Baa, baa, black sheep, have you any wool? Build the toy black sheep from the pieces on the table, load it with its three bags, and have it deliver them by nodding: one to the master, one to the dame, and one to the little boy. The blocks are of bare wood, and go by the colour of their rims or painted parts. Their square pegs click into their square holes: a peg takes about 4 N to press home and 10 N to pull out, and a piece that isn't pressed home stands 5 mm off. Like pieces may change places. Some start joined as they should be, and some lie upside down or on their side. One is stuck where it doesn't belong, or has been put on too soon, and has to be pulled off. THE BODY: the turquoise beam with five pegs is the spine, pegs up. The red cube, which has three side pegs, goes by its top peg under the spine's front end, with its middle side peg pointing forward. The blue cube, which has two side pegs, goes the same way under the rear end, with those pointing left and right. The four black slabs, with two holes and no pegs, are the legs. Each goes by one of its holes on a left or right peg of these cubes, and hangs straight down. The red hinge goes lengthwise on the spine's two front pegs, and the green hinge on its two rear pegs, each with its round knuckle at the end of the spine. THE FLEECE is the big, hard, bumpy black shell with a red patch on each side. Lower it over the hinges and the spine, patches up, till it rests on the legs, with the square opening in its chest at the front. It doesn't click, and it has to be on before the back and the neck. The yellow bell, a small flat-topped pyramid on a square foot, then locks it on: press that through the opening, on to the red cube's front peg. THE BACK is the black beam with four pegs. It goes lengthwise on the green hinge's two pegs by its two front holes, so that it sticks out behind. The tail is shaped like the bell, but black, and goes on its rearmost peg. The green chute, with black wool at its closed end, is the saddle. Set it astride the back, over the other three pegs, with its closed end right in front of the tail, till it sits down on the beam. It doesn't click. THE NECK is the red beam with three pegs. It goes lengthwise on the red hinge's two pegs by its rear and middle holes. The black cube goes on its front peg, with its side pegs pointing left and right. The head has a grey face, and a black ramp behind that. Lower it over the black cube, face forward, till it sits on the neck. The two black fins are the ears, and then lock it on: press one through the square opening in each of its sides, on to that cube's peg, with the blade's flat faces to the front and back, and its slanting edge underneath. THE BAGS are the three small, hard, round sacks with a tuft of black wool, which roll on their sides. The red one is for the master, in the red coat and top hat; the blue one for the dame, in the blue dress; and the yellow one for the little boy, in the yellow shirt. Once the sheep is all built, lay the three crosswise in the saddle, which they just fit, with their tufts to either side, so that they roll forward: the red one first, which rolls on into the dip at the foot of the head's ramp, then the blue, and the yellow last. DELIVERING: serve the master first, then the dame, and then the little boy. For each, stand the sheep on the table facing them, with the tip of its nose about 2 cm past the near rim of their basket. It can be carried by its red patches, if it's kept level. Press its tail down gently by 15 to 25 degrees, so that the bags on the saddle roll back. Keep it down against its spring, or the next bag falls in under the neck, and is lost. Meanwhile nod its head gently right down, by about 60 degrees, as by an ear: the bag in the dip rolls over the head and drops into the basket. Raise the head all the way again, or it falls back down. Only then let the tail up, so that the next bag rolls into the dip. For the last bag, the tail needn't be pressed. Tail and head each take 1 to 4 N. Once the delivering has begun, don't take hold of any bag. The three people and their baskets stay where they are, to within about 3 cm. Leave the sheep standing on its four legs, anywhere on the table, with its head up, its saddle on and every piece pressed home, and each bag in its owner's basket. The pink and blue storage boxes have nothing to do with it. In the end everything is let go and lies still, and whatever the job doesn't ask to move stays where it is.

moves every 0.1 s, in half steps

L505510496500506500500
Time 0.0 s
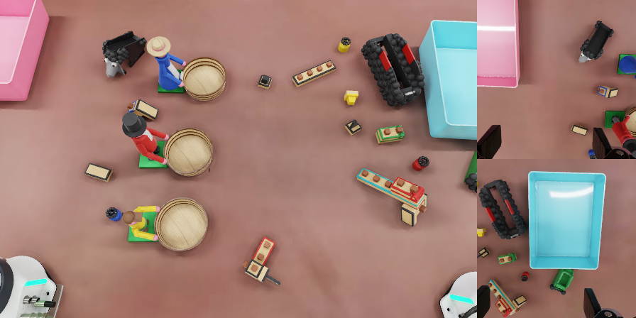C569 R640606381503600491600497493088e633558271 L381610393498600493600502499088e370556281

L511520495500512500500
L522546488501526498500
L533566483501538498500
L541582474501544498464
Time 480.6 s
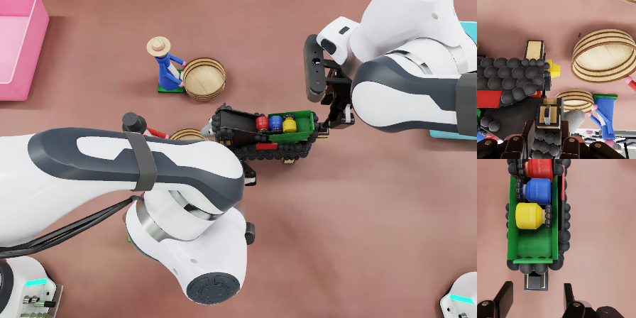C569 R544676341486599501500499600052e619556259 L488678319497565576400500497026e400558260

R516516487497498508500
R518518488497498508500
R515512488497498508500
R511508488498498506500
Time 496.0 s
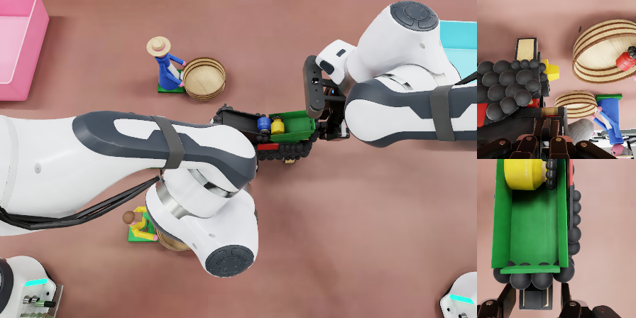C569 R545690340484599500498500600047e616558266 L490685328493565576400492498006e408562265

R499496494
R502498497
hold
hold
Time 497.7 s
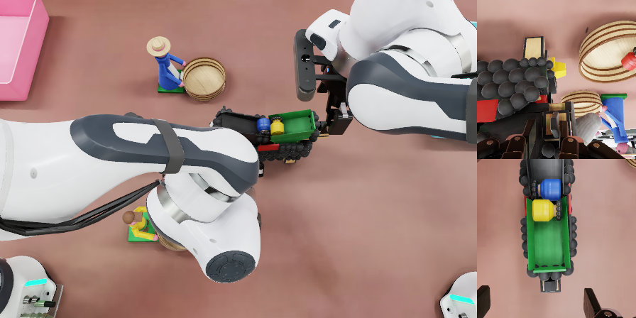C569 R539667337491600502499498600088e619555255 L492684326496565576400494500024e407561264

R410510512496498495500 L480450451499492502500
R404524518494498494500 L473438444496490502500
R391530519496498492500 L467428435493488503500
R407528517496498495500 L465438448495490504500
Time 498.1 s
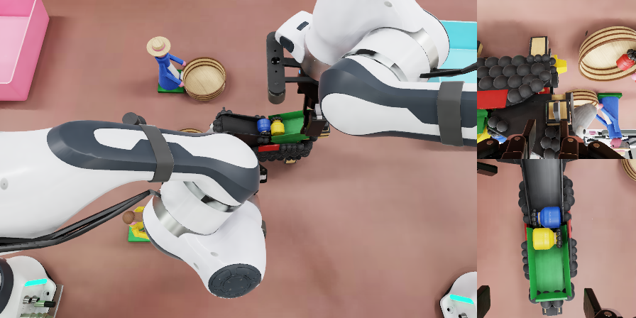C569 R528667337495600503499497600088e615557262 L493677320495566575400496497024e403559261

R412544516496498495500 L440444475492490504500
R421556517496500495500 L415452499491488506500
R424568517496500492500 L394454516488484507500
R435558515496500495500 L405462516489486505500
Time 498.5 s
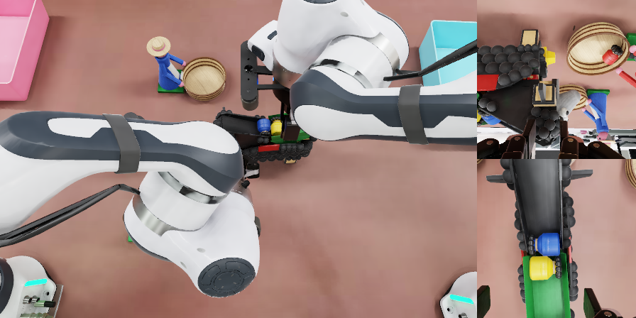C569 R519672337498600502499498600088e609561269 L487670320492568573400496493024e396556259

R444552516495498497500 L404462522488488504500
R455546518 L404466522486488503500
R460542517497498498500 L397468525484488502500
R467534517 L414476517487490501500
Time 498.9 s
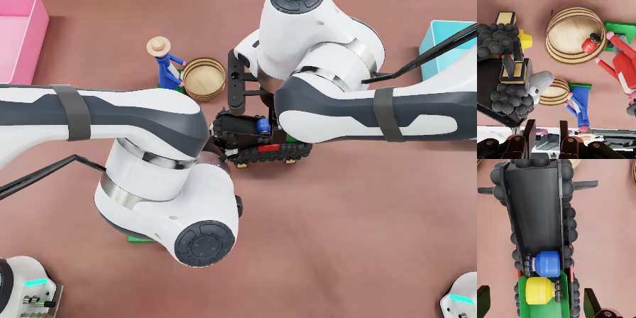C569 R515677337500600501498499600088e606564274 L477664326487570570401495487024e387553257

R471526515 L414474517486490500500
R477520513 L411472518486488500500
R481516514 L405470524484488499500
R483516515 L421476515486490500500
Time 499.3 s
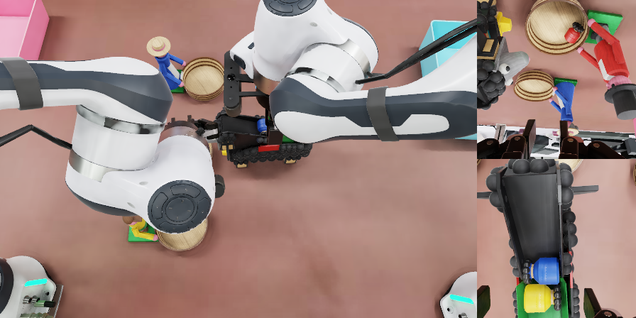C569 R514679337500600501498499600088e604565276 L467660332484573566402495481024e380552256

R485516512 L425478512487492498500
R487514508 L429482506487492498500
R492508504 L433484504487494498500
L438486502486494500500
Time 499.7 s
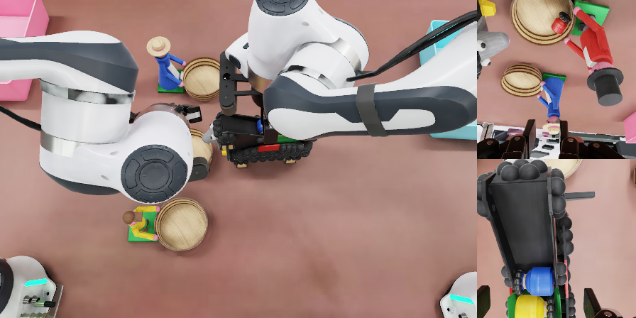C569 R512681339500600500498500600088e603567278 L459657337482575563403495478024e374551254

L445488500488494499500
R504494498 L455492496488496499500
R504494498 L461496491490496501500
R505496496 L464498488490498501500
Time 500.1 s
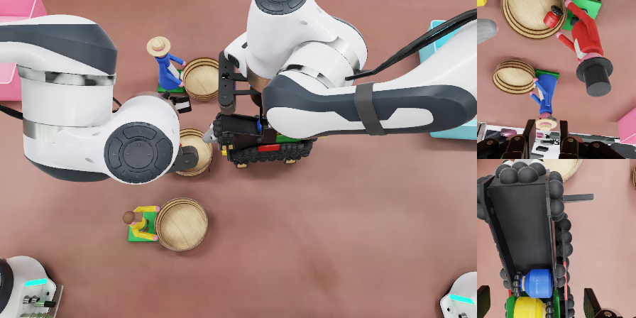C569 R511681339500600500498500600088e602567279 L455655339481577561403495476024e370551254

R505496496 L464498488490498501500
R507496497 L463498490490496501500
R507496497 L463496490490496501500
R507496497 L466498490491498499500
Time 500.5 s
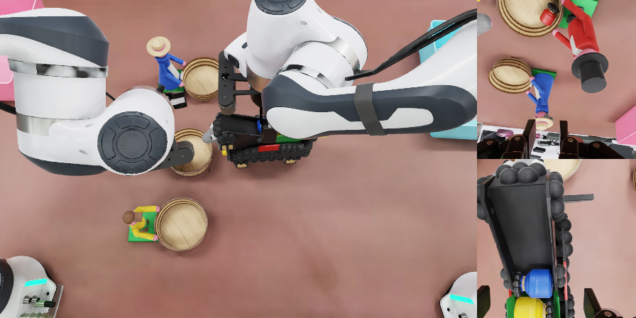C569 R511681339500600500498500600088e603567279 L453654341480577560403495475024e369551253

R507496497 L471498486491498499500
R507498497 L476502482491498499500
R505500496 L479502481493500500500
R505502496 L480504480493500500500
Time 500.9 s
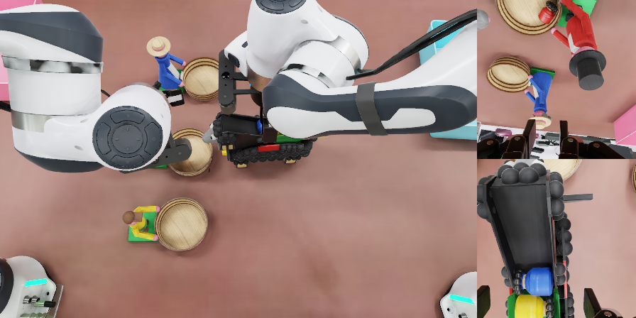C569 R512680339500600500498500600088e603567278 L452653341480578560404495474024e368551253

R504502498 L480504480492500502500
L482502483493500500500
L488498489
L492498494
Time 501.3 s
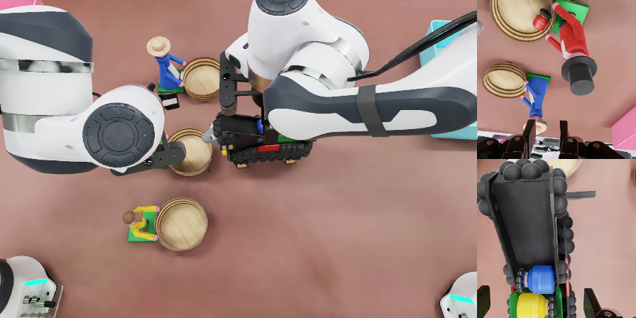C569 R512680338501600500498500600088e603566278 L450654339480580557404494474024e366551252

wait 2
L504502501
L506502502
L506502502
L506502502
L506502502
L505502503
L505502503
L503502502
L503502502
L503502502
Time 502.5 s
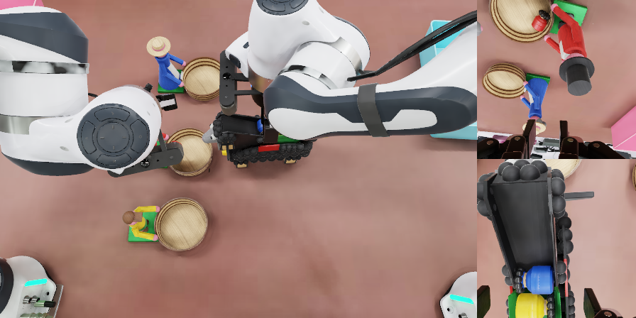C569 R512680339500600500498500600088e603566278 L449654338480580557403494475024e365551251

L502502504
L502502504
L502500504
hold
hold
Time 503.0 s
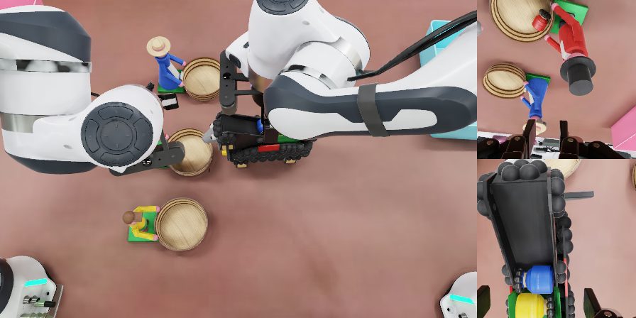C569 R512680339500600500498500600088e603566278 L450654339480580557404494474024e366551252

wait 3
R501504496500492500500
R503508492500482500500
R503528492500482500500
R502542494500486500500
